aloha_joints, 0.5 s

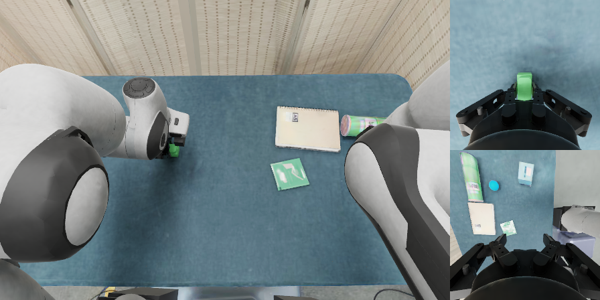R joints -1 -40 -1 -154 0 112 44, 328 -254 307, -3 1 -100, -100 0 3, 85. L joints -9 22 4 -138 -4 159 45, 492 212 25, 0 0 -100, -100 3 0, 30. Camera 138 2 850, 40 3 -92, 6 -100 0
[-0.166, 0.382, 0.075, -2.402, -0.068, 2.781, 0.786, 0.35, -0.009, -0.690, -0.018, -2.681, 0.001, 1.963, 0.769, 1.00]

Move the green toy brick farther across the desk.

[-0.162, 0.384, 0.072, -2.403, -0.067, 2.784, 0.793, 0.65, -0.009, -0.690, -0.018, -2.681, 0.001, 1.963, 0.769, 1.00]
